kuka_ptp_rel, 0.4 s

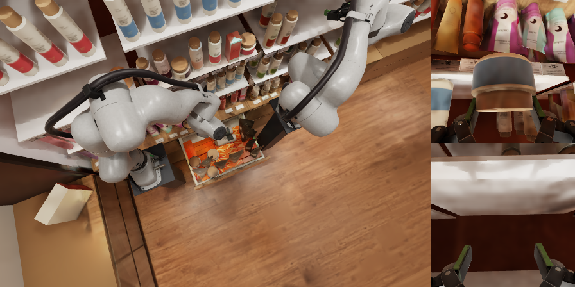R joints -55 -75 -17 -173 41 122 102, 246 -680 393, 85 0 -53, -1 100 -1, 91. L joints -104 14 16 -144 61 130 30, 157 77 65, 72 12 -69, -18 98 -2, 76. Camera -318 148 1120, 23 -9 -97, -38 -92 -1

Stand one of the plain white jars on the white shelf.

L: PTP_REL {A1 3.27, A2 -3.02, A3 4.55, A4 -2.05, A5 14.56, A6 6.96, A7 4.00}
L: GRIP(36.1)
